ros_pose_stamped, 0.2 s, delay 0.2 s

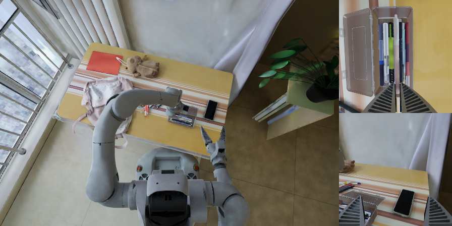R 335 -265 198, 93 -1 -38, 0 -100 1, 119. L 455 -32 68, 0 0 -100, -96 28 1, 8. Camera 52 2 1277, 33 -1 -94, -1 -100 1
right_pose: {position: {x: 0.3346, y: -0.2653, z: 0.1977}, orientation: {x: 0.830, y: 0.000, z: 0.558, w: 0.004}}
right_gripper: {position: 0.1186}
left_pose: {position: {x: 0.4551, y: -0.0322, z: 0.0681}, orientation: {x: 0.598, y: -0.802, z: -0.002, w: 0.002}}
left_gripper: {position: 0.0077}

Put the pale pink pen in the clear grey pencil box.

left_pose: {position: {x: 0.4544, y: -0.0353, z: 0.0510}, orientation: {x: 0.594, y: -0.805, z: 0.000, w: 0.002}}
left_gripper: {position: 0.0000}
